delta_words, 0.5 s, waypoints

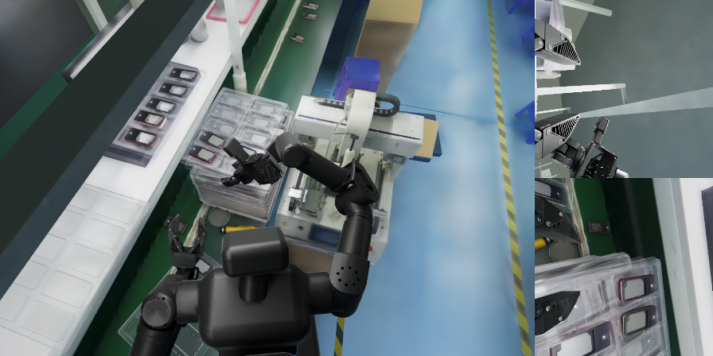R -152 946 570, -58 73 36, 53 0 85, 66. L -258 866 357, 13 -64 76, 99 9 -10, 67. Camera 1350, -1 87 50, 100 1 0

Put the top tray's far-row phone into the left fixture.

R left 118 down 20 away 124 tipaway 1 ccw 4 tipleft 2 open 1 L right 0 close 1
